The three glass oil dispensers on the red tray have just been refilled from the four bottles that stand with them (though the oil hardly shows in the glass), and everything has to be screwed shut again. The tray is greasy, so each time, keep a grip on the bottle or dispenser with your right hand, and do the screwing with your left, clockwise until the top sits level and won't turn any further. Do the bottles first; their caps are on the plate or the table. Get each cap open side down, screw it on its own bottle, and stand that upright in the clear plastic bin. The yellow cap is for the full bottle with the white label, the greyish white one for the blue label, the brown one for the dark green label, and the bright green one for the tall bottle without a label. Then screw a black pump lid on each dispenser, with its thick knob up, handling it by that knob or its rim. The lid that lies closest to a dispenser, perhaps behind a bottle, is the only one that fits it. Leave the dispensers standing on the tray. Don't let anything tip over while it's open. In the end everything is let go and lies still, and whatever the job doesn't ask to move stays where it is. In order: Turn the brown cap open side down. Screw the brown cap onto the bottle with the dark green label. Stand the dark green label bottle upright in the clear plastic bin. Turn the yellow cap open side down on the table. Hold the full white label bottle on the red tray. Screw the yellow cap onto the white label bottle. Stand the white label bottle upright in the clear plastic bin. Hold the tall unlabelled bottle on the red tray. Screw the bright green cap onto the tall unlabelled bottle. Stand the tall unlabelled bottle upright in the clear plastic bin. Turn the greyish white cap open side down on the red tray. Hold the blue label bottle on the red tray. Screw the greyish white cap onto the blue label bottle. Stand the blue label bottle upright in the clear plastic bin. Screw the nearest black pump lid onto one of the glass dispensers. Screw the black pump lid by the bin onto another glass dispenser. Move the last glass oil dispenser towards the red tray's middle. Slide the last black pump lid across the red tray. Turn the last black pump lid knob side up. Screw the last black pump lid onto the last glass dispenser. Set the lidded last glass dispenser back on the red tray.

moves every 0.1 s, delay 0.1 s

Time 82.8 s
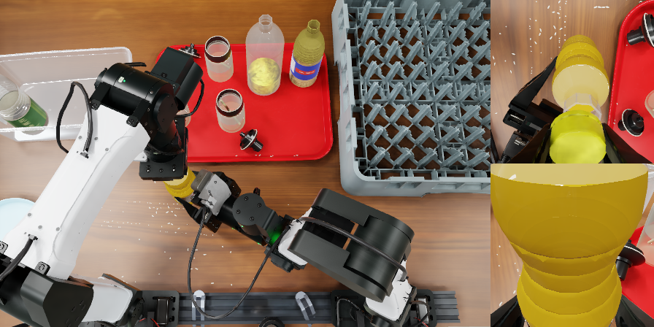C572 R468699305416525549550499586058 L468669305499600497497503600032

L497499501
L497499500
L497499499
L498498500
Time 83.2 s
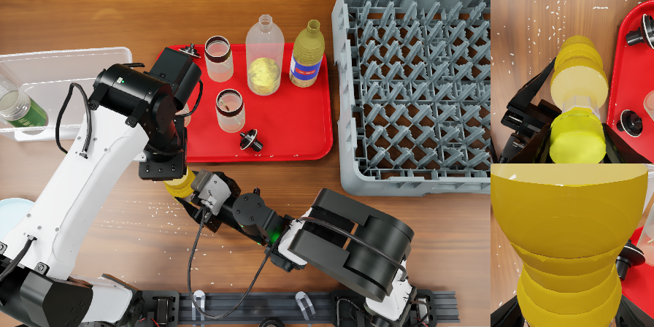C572 R468699305416525549550499586058 L467670305499600497496503600032

hold
hold
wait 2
L500502500500500500508
L500504500
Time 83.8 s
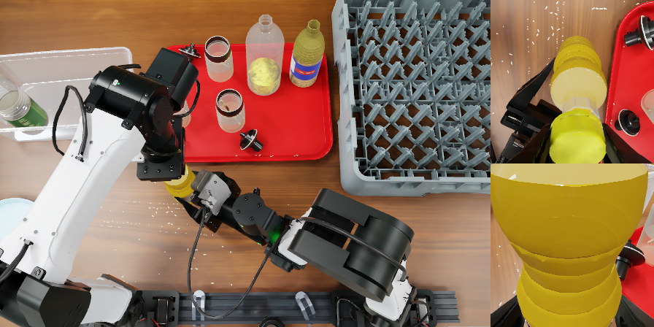C572 R468699305416525549550499586058 L467669305500600499496501600032

L500509499
L500513499
L499514498
L499513497
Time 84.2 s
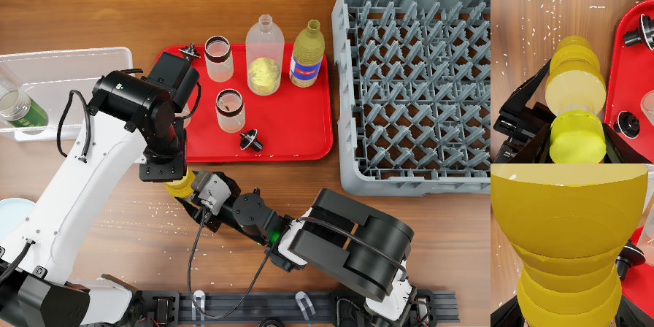C572 R468699305416525549550499586058 L467672306500600500496500600032

L499509497498512501500
L499509497497523502500
L498509496496542502500
L498509496497557502500
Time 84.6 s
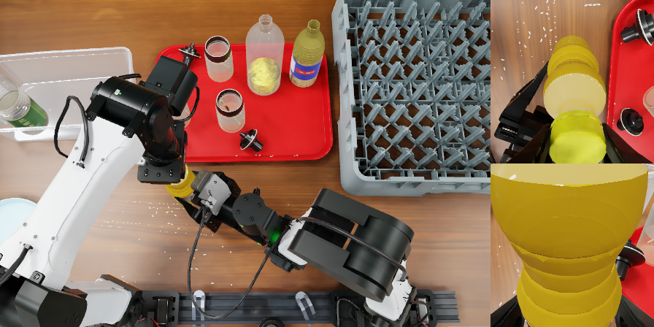C572 R468699305416525549550499586058 L467673305501600502507498600032

L497509496497568503500
L496509496497573503500
L496509497497576503500
L495509497497578504500
